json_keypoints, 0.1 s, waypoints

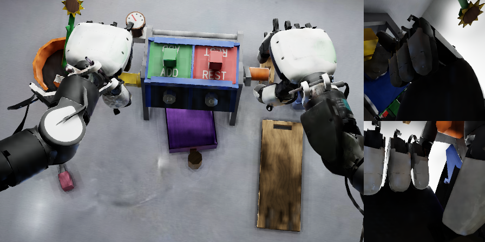R 557 -80 82, 10 77 -63, -98 -2 -18, 37, tips 44 105 69, 46 43 75, 27 74 5, 40 74 -9, 51 73 -27. L 520 154 81, 6 -66 -75, 100 4 5, 32, tips 35 -102 70, 35 -44 71, 12 -75 5, 24 -76 -10, 38 -78 -26. Camera 229 24 890, 27 3 -96, 11 -99 0
{"right": {"points": [545.2, -172.4, 158.4, 584.9, -79.7, 87.5, 529.0, -81.0, 77.2], "thumb": [43.6, 104.8, 68.8], "index": [45.6, 42.6, 74.6], "middle": [26.9, 74.4, 4.6], "ring": [40.2, 74.2, -8.9], "little": [51.3, 72.9, -27.0]}, "left": {"points": [512.3, 233.1, 171.1, 545.4, 154.8, 82.6, 493.8, 152.9, 80.1], "thumb": [35.1, -101.8, 69.9], "index": [35.1, -43.8, 71.3], "middle": [12.3, -74.6, 4.9], "ring": [24.2, -76.4, -9.7], "little": [38.0, -77.5, -25.9]}}

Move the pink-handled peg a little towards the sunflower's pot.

{"right": {"points": [545.8, -172.5, 158.4, 589.0, -79.6, 88.2, 526.2, -81.0, 76.7], "thumb": [43.6, 104.7, 68.8], "index": [45.7, 43.1, 74.5]}, "left": {"points": [511.5, 243.3, 182.6, 548.1, 165.4, 94.0, 489.6, 163.2, 91.1], "thumb": [35.2, -100.8, 69.6], "index": [35.1, -44.3, 71.2]}}
